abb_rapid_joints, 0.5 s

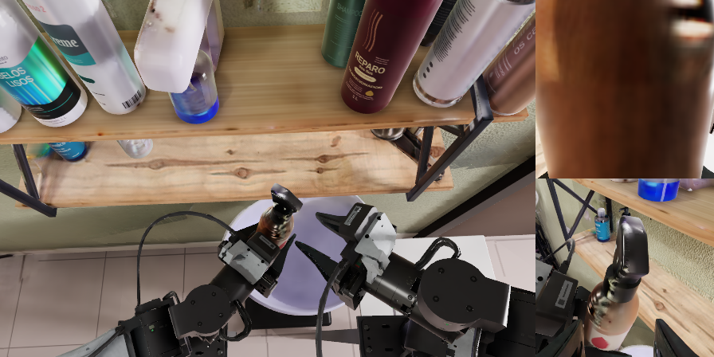R joints 69 31 43 -29 16 5, 131 -15 296, 58 76 -29, 80 -60 0, 45. L joints -69 21 8 5 -29 -4, 164 31 184, 76 -63 -14, -64 -77 -1, 47. Camera 12 50 783, 38 -1 -93, -2 -100 0
T_ROB_R: MoveAbsJ [69.0,31.3,43.0,-28.9,15.6,4.7], vmax, fine, tool0;
T_ROB_R: g_MoveTo 44.9;
T_ROB_L: MoveAbsJ [-69.1,21.5,8.0,4.6,-29.0,-3.9], vmax, fine, tool0;
T_ROB_L: g_MoveTo 46.8;

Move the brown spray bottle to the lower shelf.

T_ROB_R: MoveAbsJ [60.6,35.3,41.2,-22.3,4.6,11.2], vmax, fine, tool0;
T_ROB_R: g_MoveTo 45.3;
T_ROB_L: MoveAbsJ [-69.1,21.5,8.0,4.6,-29.1,-3.9], vmax, fine, tool0;
T_ROB_L: g_MoveTo 1.8;
